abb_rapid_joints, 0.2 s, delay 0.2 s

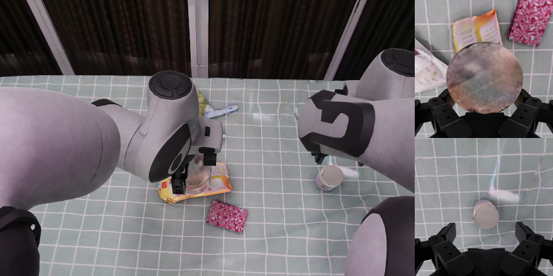R joints -9 8 -2 -137 0 145 -57, 494 -347 116, 0 0 -100, 2 -100 0, 85. L joints -41 18 13 -132 -8 150 22, 465 4 69, 0 0 -100, -100 -1 0, 76. Camera 84 -80 887, 50 3 -86, 7 -100 0
T_ROB_R: MoveAbsJ [-9.2,8.3,-1.8,-136.6,0.3,144.8,-57.2], vmax, fine, tool0;
T_ROB_R: g_MoveTo 84.9;
T_ROB_L: MoveAbsJ [-40.9,17.9,12.6,-132.4,-8.0,149.5,21.9], vmax, fine, tool0;
T_ROB_L: g_MoveTo 76.1;

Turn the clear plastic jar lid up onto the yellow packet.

T_ROB_R: MoveAbsJ [-9.3,10.9,-1.8,-136.8,0.5,147.4,-57.4], vmax, fine, tool0;
T_ROB_R: g_MoveTo 85.0;
T_ROB_L: g_MoveTo 85.0;
